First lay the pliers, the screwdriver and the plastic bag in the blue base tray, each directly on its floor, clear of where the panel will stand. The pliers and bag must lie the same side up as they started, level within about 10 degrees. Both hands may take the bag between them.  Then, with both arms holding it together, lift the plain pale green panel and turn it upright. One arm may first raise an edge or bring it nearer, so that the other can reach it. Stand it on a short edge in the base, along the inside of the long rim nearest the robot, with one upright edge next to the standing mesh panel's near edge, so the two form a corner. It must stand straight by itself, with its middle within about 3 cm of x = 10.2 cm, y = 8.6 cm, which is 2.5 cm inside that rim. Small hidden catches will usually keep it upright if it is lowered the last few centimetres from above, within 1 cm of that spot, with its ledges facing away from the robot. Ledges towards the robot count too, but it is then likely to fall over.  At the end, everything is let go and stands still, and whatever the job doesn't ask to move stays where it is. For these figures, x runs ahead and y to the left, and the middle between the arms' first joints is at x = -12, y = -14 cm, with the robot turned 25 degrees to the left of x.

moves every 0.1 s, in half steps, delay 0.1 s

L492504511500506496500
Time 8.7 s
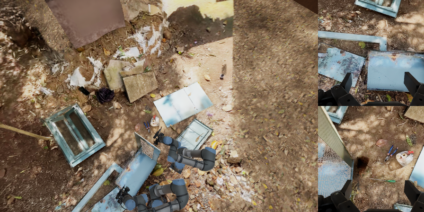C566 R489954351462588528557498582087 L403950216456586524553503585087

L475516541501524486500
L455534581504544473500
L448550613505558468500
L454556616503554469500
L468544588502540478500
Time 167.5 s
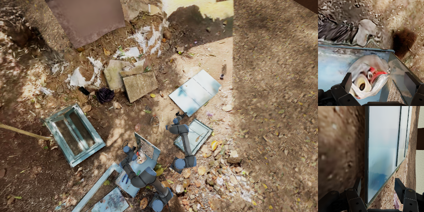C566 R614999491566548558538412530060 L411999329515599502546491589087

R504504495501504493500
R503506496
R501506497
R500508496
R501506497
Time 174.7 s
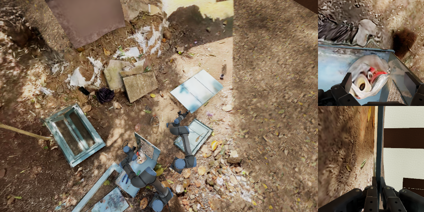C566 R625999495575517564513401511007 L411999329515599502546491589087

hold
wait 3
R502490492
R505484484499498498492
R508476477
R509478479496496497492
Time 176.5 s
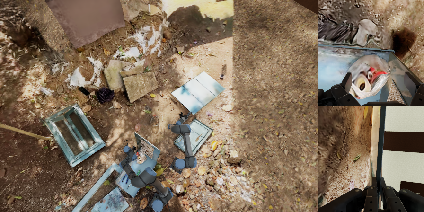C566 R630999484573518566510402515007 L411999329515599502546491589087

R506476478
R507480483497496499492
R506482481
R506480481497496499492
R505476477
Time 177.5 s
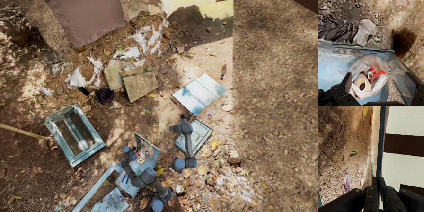C566 R633999474570521568508403521008 L411999329515599502546491589087

R506480481498498501492
R506480481497496499492
R506478478
R506476478497496499492
R505476477
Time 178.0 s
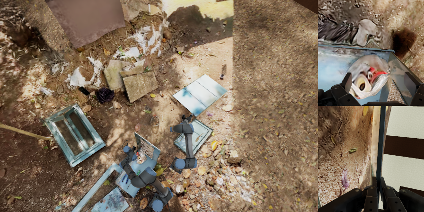C566 R634999470569522569508403523007 L411999329515599502546491589087

R508476477497496499492
R506478478496498497492
R506480481
R504480482497498499492
R505480479
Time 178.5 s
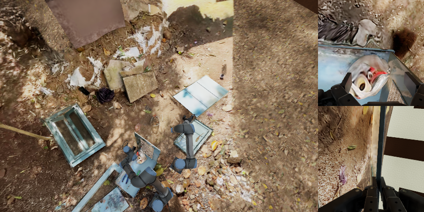C566 R636999466568522570506403525007 L411999329515599502546491589087

R506478478497496499492
R508478477
R508476477496496500492
R505476477
R505476477496496500492
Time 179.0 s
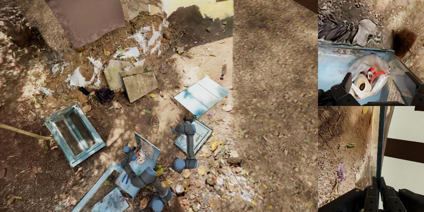C566 R638999461567524571506404527007 L411999329515599502546491589087

R506482481
R506480481496496497492
R506480481
R506476478497496499492
R508478477
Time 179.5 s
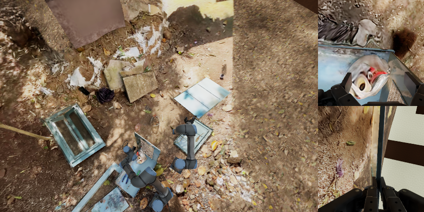C566 R639999456565525572504405530007 L411999329515599502546491589087

R506476478497498499492
R506478478496498497492
R505476477495496498492
R507482480
R506480481
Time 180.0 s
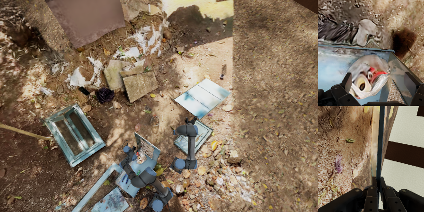C566 R641999451564526572503405532007 L411999329515599502546491589087

R506482481497498499492
R505478477
R507478476497496499492
R508476477497496499492
R508476477
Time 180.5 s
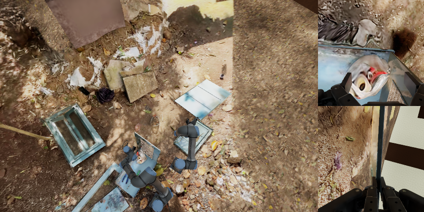C566 R643999446562528573502406534007 L411999329515599502546491589087

R506476478497498499492
R504482482497498499492
R506482481497496499492
R505482479496496500492
R507478476
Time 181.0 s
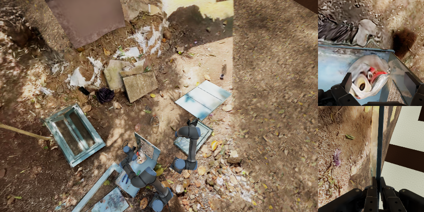C566 R644999442561529574500407536007 L411999329515599502546491589087

R505476477495498498492
R506478478
R507478476496496497492
R508478477
R506480481497496499492
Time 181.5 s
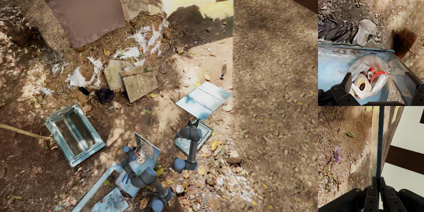C566 R646999436560530574499408539007 L411999329515599502546491589087

R504480482
R505482479496496500492
R507480476
R508478477496496500492
R506478478
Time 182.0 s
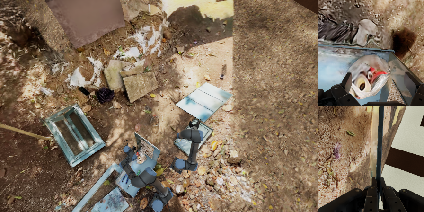C566 R647999432559532575498409541007 L411999329515599502546491589087

R506478478496496497492
R505478477
R506482481496496497492
R506480481
R506482481496496500492
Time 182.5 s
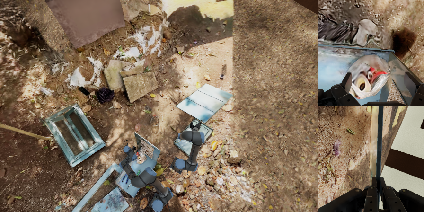C566 R649999428557533575496410543007 L411999329515599502546491589087

R505478477
R505478477496496500492
R505478477
R507478476496496497492
R506478478
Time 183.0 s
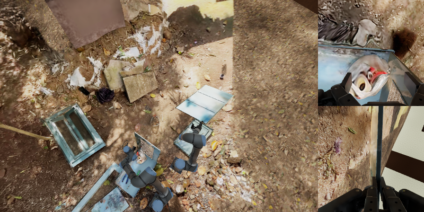C566 R650999423556535576495411545007 L411999329515599502546491589087

R506482481496498497492
R506482481
R506482478496496500492
R507478476
R506478478496496500492
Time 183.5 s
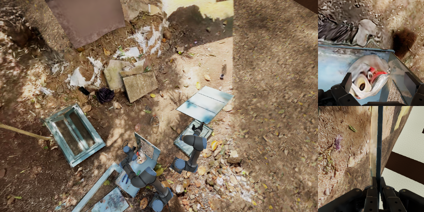C566 R652999418555536576493412547007 L411999329515599502546491589087

R506478478496498497492
R508478477496496497492
R507480476
R505482479497496499492
R504482482
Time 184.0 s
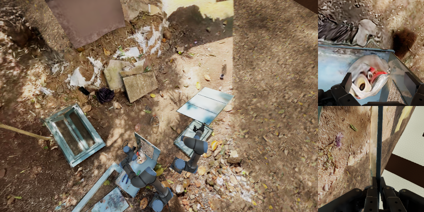C566 R654999413553537576491413549007 L411999329515599502546491589087

R505480479496496500492
R506480478
R505478477496496500492
R506480478
R507478476496496497492
